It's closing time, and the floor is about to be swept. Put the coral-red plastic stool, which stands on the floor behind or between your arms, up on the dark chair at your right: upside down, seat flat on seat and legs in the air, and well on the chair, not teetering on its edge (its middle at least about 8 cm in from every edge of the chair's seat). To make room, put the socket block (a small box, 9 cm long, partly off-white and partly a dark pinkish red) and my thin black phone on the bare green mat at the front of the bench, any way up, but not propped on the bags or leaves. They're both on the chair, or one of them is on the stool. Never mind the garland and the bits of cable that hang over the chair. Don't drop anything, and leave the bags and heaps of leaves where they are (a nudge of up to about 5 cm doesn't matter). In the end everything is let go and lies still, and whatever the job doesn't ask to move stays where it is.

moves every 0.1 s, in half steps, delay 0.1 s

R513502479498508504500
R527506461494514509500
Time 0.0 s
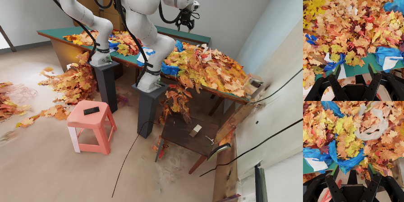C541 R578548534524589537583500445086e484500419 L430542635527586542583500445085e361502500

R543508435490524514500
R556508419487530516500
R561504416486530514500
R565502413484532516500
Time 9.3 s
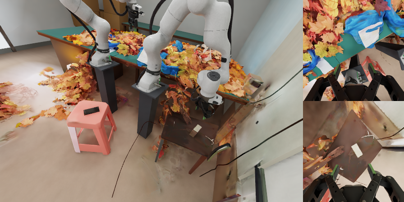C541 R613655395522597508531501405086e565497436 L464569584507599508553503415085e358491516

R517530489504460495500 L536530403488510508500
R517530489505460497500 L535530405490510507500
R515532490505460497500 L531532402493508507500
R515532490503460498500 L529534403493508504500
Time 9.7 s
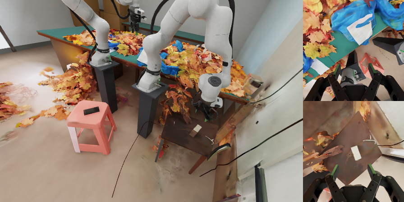C541 R615659393523596513548500412086e567501432 L469574571503600503547502412085e359489520

R513534491503460498500 L527534405493508504500
R513550494503464498500 L525534404495508503500
R513568494503466498500 L520536405496506501500
R510582493503468498500 L519538406497506499500
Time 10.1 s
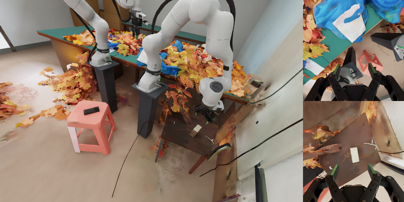C541 R618665391522596517562499422086e569507427 L471580558499600500543501410085e360488522

R507592496504476499500 L516540405
R504598495503484501500 L510542404499504498500
R502598496503490501500 L507544406501504497500
R502584496501494502500 L504544406501504497500
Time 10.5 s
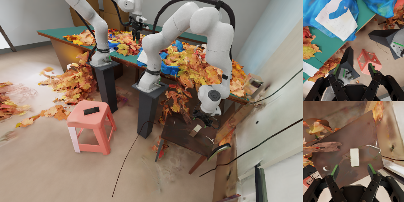C541 R618680391521596520569500428086e572517421 L473586542498600500539501408085e360487524

R504570495 L503544407499504496500
R506556494 L503544407499504496500
R507536496 L498544407499504496500
R505520497 L495544407499504498500
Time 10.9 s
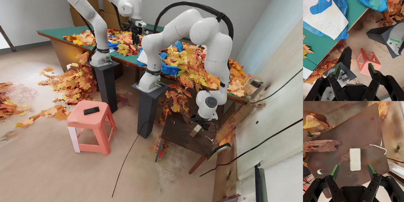C541 R618687391521596521570501428086e574524417 L473592531499600500536501407085e360486525

R503508498 L494544408499504498500e512496499
L491544407499504498500e512496499
L488542407498506497500
L487540405498506497500
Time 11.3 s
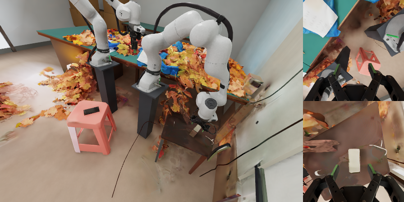C541 R619688391521596521570500428086e574526417 L471599518499600501532501405085e362485526

R496500501 L484538405498506497500
R496500501 L481540404499506498500
R496500501 L479538404497506499500
R496502501 L473538402496506498500
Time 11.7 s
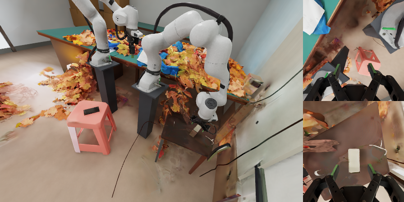C541 R619688391521596521570500428086e574526417 L467605506499600502528502404085e364484526

R496502501 L470538402496506498500
L467538404496506498500
L463536405496506498500
L459536407496506498500
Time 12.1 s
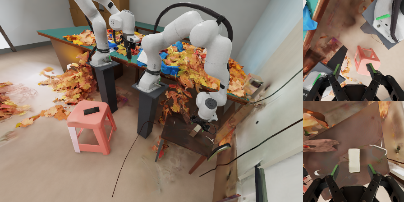C541 R618688391521596521570500429086e574526417 L462611494500600502523502403085e367483526

L456536409497506499500
L452536410496508501500
L450534411496508501500
L450534415494506499500e524498489
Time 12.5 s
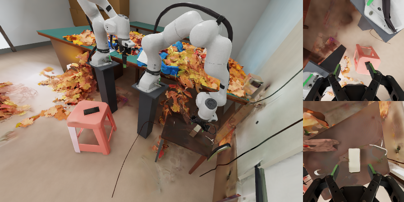C541 R618688390521596521570500429086e574526417 L454617482500600502517502401085e370482526

L450534418494506499500
L448534422496506498500
L448532422497506499500
L445532421497506499500
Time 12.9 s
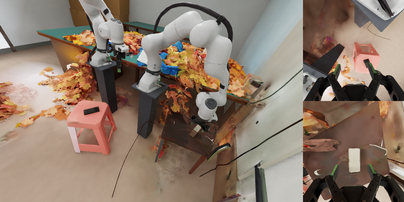C541 R618688390521596521570500429086e574526417 L445623472500600502512502401085e373482524

L445530421496506501500
L446530423496506501500
L444532424496506501500
L444534424496508498500
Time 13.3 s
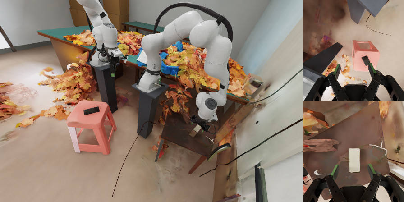C541 R618688390521596521570500429086e574526417 L435628462499600501506501400085e374484520

L444534427496508498500
L446540430498510497500
L448544436499512496500
L452548439500514493500
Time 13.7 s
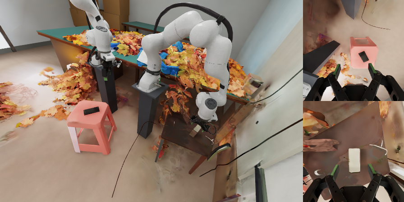C541 R618688391521596521570500429086e574526417 L422634452497600500500500400085e372487515

L452554443500518493500
L453560445500522493500
L453562447500524493500
L452566450500526493500
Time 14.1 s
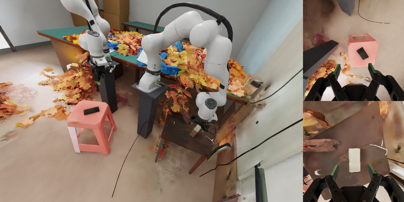C541 R618688391521596521570500429086e574526417 L413640447497600500491500400085e367491510

L451570451498528494500
L451570451498530494500
L449574457499532496500
L448576458498532497500
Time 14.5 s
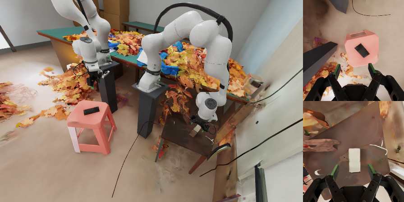C541 R618688391521596521570500429086e574526417 L403649442498600501477501403085e362498505

L447578461498532497500
L447578464498534497500
L445580465498534497500
L444580463496534498500e452576465
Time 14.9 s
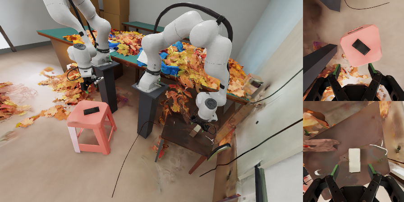C541 R618688391521596521570500429086e574526417 L393659440499600502462501408085e357505500

L447576464496532498500e448576470
L453570466495530496500
L458562470495528496500
L464552471495524496500
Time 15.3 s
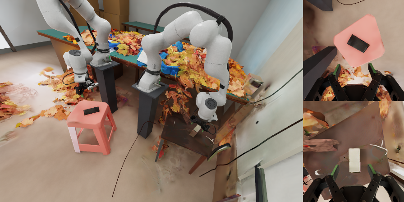C541 R618688391521596521570500429086e574526417 L385668438498600502449501414085e352512497

L472542473495520496500e455554494
L483530475495512496500e458546499
L484526477496510498500
L484522480496510498500
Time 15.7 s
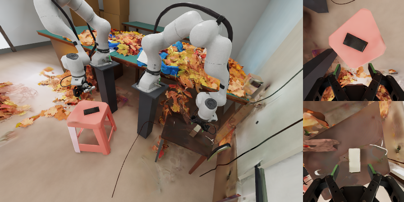C541 R618688391521596521570500429086e574526417 L382673436500600501443501418085e348517496

L484520480497510499500
L482520481497510499500e466536506
L482520483497510499500e462538508
L482522483497510499500
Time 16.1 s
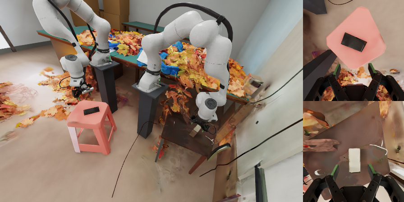C541 R618688391521596521570500429086e574526417 L380675436499600501440500420085e346520496

L486520483499510498500
L491514482499508498500
L496510483
L497506485
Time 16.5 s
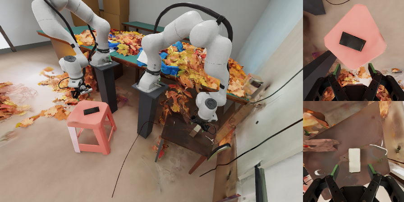C541 R618688391521596521570500429086e574526417 L379676435500600501438501421085e343522497

L496504486
L496504486
L495504489
L498506494
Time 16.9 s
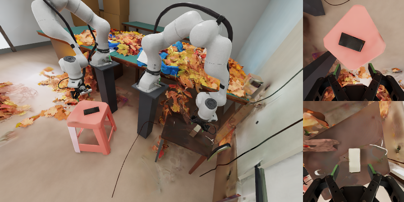C541 R618688391521596521570500429086e574526417 L378676434500600500437500422085e343523497

L501504497
hold
hold
hold
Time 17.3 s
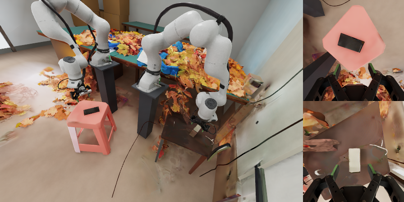C541 R618688391521596521570500429086e574526417 L378677433501600500437501423085e342524497

hold
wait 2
R500504500 L500502500501490502500
R502508499 L504508499499482503500
R502512499 L509514496500468500500
